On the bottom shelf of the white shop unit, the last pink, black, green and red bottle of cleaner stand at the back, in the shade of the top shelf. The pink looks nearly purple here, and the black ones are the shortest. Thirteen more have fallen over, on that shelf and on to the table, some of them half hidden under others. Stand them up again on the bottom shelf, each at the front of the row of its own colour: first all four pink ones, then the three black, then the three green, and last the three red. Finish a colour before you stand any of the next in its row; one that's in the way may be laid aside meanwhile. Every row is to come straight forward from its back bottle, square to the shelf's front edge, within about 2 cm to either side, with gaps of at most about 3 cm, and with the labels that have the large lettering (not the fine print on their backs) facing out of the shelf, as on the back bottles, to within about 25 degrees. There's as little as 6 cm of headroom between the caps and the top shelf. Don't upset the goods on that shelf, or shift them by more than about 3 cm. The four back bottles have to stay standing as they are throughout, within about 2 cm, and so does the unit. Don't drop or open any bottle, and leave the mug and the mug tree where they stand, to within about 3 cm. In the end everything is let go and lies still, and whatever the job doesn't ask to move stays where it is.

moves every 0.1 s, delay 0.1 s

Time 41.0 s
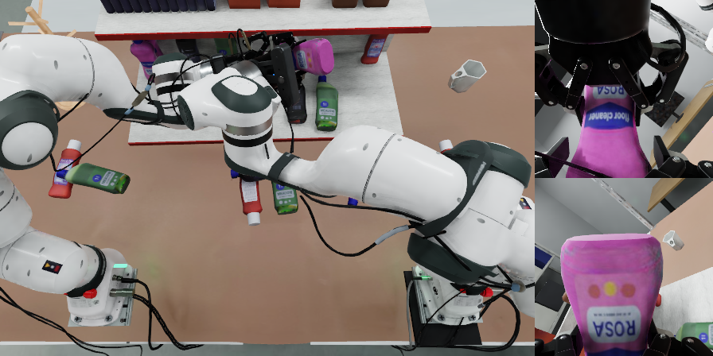C569 R524657389569531565523575439063e576621280 L516660390595470497523576439088e392609315

R498498502 L509500510500497497500
R498498500 L508501509500497497500
R498499500 L507501509500497497500e499508511
L506502509500497497500e498508511
R500498501e495505493 L505502509500497497500
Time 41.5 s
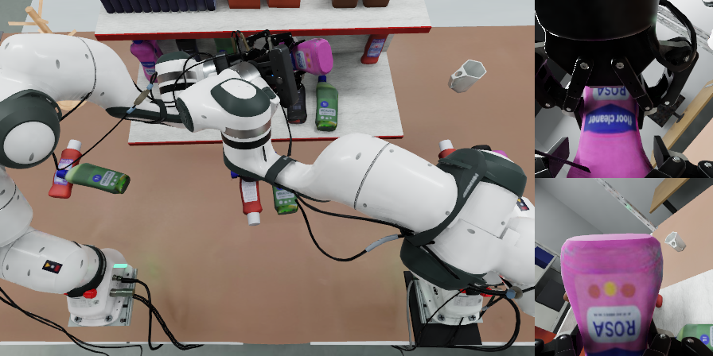C569 R523657390570530565525575439063e574623278 L518660391595469498523576439088e392610316

Re494506492 L504502508500497497500
L504503508501498497500
L504503506501498498500
R499502499 L503501505
R500503501 L502500503500499498460
